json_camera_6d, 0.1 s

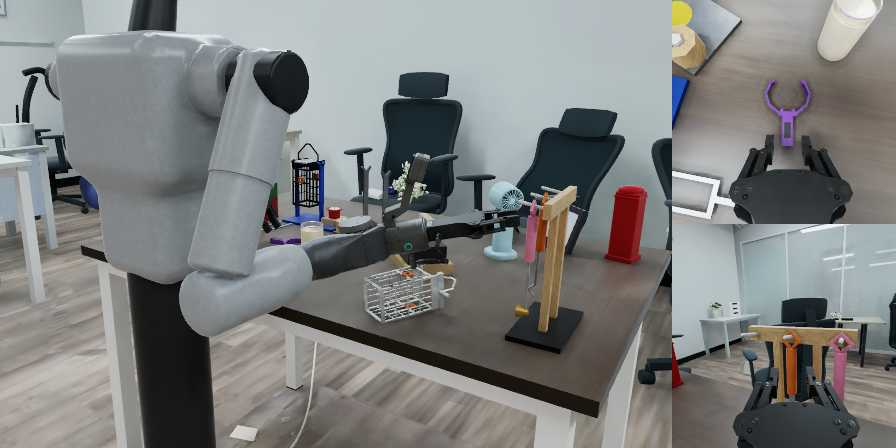R 288 -10 944, 96 -16 -25, -20 27 -94, 32. L -161 5 1436, 58 81 -8, -44 24 -86, 33. Camera 417, 0 -97 -26
{"right": {"position": [0.288, -0.010, 0.944], "rotation": [-0.214, -0.951, -0.225, -0.199, 0.268, -0.943], "gripper": 0.032}, "left": {"position": [-0.161, 0.005, 1.436], "rotation": [0.683, -0.534, -0.498, -0.445, 0.237, -0.864], "gripper": 0.033}}

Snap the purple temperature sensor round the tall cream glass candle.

{"right": {"position": [0.288, -0.010, 0.944], "rotation": [-0.214, -0.951, -0.225, -0.200, 0.268, -0.942], "gripper": 0.032}, "left": {"position": [-0.157, 0.014, 1.436], "rotation": [0.685, -0.535, -0.494, -0.442, 0.232, -0.866], "gripper": 0.032}}
